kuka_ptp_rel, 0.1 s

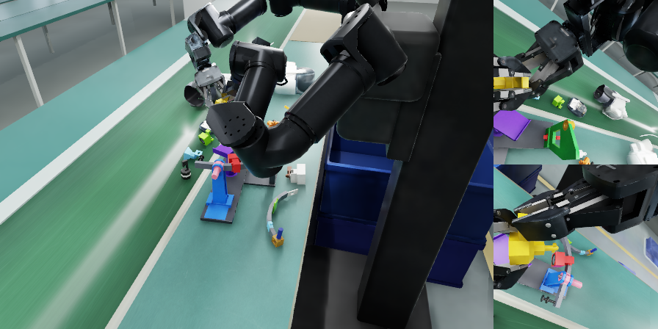R joints 89 -155 -74 -82 -47 15 75, 403 0 279, -53 37 -76, 79 56 -27, 40. L joints -47 44 -56 -146 64 72 32, 377 3 323, 65 -54 -54, -76 -43 -49, 16. Camera 52 989 788, 21 -79 -57, -97 -26 0

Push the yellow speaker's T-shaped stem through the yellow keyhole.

R: PTP_REL {A1 -0.02, A2 -0.01, A3 0.05, A4 0.00, A5 -0.03, A6 -0.02, A7 -0.02}
R: GRIP(28.1)
L: GRIP(27.6)
